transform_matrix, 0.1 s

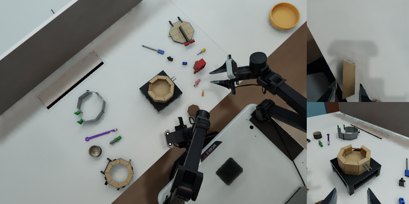R 279 -190 221, 63 73 -27, 76 -65 0, 38. L 204 88 52, 26 43 -86, 85 -52 0, 29. Camera 204 200 1200, 17 -13 -98, -69 -73 -2
right matrix: 0.176 0.759 0.627 0.279 0.200 -0.651 0.732 -0.190 0.964 -0.003 -0.267 0.221; gripper: 0.038
left matrix: 0.447 0.854 0.265 0.204 0.739 -0.520 0.428 0.088 0.503 0.004 -0.864 0.052; gripper: 0.029

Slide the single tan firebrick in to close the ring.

right matrix: 0.159 0.786 0.597 0.275 0.191 -0.618 0.763 -0.184 0.969 -0.008 -0.248 0.226
left matrix: 0.450 0.852 0.268 0.207 0.739 -0.523 0.424 0.091 0.502 0.007 -0.865 0.044; gripper: 0.030
